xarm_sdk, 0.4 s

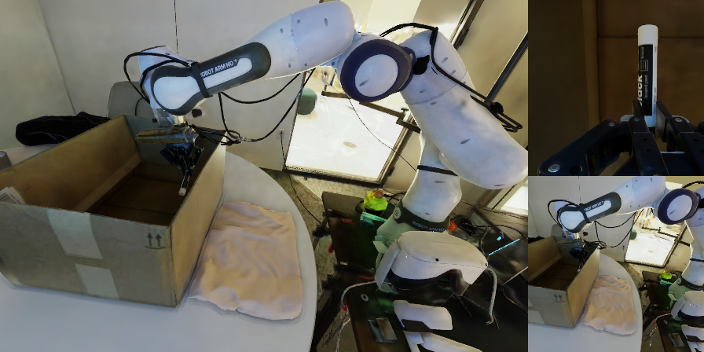R 715 -38 153, -18 -5 -98, 98 4 -18, 16. Camera 451 534 541, 3 -85 -52, -98 -12 14
arm.set_servo_cartesian([715.1, -37.7, 152.6, -169.4, 2.4, 92.8])
arm.set_gripper_position(160)

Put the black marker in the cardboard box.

arm.set_servo_cartesian([718.6, -26.9, 92.7, -169.8, 0.3, 93.1])
arm.set_gripper_position(1)
